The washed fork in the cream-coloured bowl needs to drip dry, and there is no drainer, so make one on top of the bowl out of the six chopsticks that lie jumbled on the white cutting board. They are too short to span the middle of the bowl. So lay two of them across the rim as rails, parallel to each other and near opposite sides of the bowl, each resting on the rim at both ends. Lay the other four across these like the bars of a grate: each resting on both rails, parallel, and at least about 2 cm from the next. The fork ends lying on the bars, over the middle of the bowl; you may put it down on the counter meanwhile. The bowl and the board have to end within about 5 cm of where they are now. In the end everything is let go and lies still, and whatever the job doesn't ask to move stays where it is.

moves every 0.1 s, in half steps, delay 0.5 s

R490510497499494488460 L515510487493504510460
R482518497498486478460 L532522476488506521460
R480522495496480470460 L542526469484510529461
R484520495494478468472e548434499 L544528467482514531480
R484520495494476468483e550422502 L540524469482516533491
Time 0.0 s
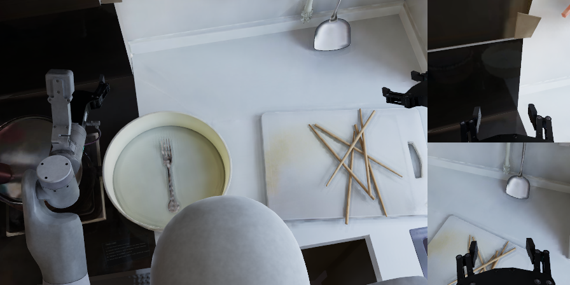C566 R598738387457559568586503552071e619739274 L436735391500526596600501499071e437761261

R492522493492476465493 L540524469482516533500
R490522493492476467500 L540520471484516531500
R490518495494474468500 L542520471482518531500
R490518495492472469500e524420522 L538520473482518531500
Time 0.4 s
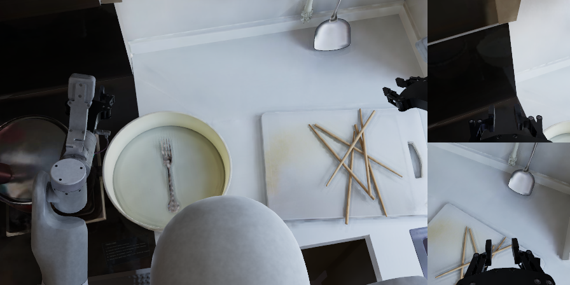C566 R594741387460567563579491560024e623734274 L442740386500536593598516494025e432760259

R490516495492474471500e520420526 L528518474479518535500e357352564
R498512496494474471500 L522520472477520538500e378340573
R494508498494472473500 L512524469475522542500e404338573
R492508499494470475500 L506520474479522541500e439352566
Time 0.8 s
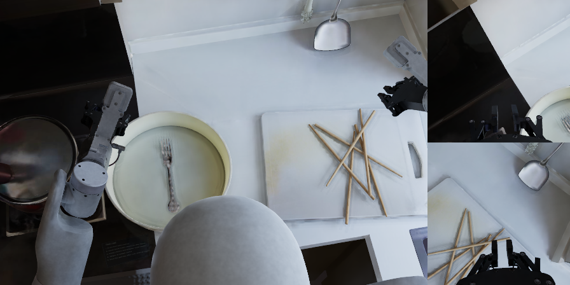C566 R591746385466578553564478574013e630719277 L450746379502548588591535479020e421753261

R486506501493470479500 L507506488486522533500
R486510499491470479500e487492539 L515504489484524529500
R486512497489468481500e493466538 L513508487482524527500e497392548
R494508498491468481500 L509504493484524527500
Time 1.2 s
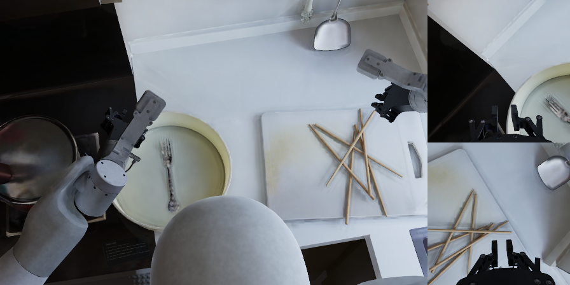C566 R590752383475589539539472588013e633708283 L459752372504563578577548457020e400730272

R498502500491470481500 L511502493484526525500
R498504500491470481500 L513504493484526523500
R500502502491468481500 L511504493484526521500
R498502500489468483500 L511504493482528521500e528402526
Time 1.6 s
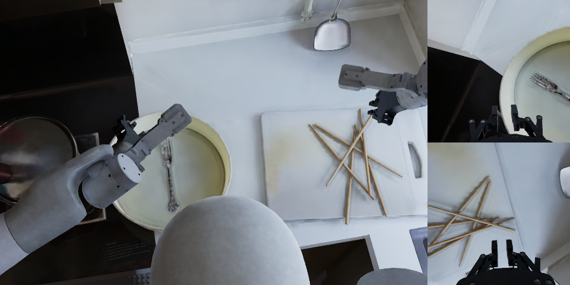C566 R587757381482595526513476596013e630705290 L462755369502573568556556439020e394707283

R498502500489468485500 L508504495484528521500e534396525
R500506500487466487500 L504500496486530521500
R502512496487466487500 L506504494483530519500
R507528486493480491500 L506504494483530517500
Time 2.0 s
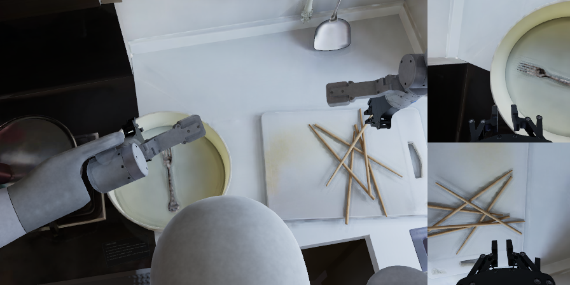C566 R587762378490599513488486598013e628695297 L466757366503582558534554422020e397689290

R510542477498494496500 L506504494485528515500
R512536477e505490490 L502502498491516509500
R514532477e505488490 L504502498491516507500
R513522485 L506506494489520507500
